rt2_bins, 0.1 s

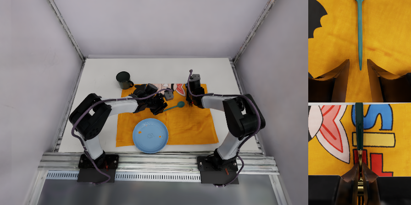R 407 -199 24, 72 0 -69, 0 -100 0, 7. L 301 -16 43, 27 -66 -70, -93 -38 0, 33. Camera -111 16 850, 49 1 -87, 2 -100 0

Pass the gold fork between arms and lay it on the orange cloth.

0 129 128 129 128 126 128 168 128 126 123 127 128 128 161
